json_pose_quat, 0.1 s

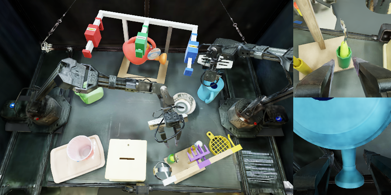R 224 -345 91, 10 -25 -96, 35 91 -20, 44. L -160 -111 129, -84 -21 -51, -23 97 -1, 28. Camera -317 -1 840, 45 -1 -89, 2 -100 2
{"right": {"position": [0.224, -0.345, 0.091], "rotation": [0.072, 0.170, 0.976, -0.118], "gripper": 0.044}, "left": {"position": [-0.160, -0.111, 0.129], "rotation": [0.493, 0.100, -0.862, 0.063], "gripper": 0.028}}

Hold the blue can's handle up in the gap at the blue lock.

{"right": {"position": [0.224, -0.345, 0.090], "rotation": [0.075, 0.176, 0.974, -0.117], "gripper": 0.045}, "left": {"position": [-0.160, -0.111, 0.128], "gripper": 0.029}}
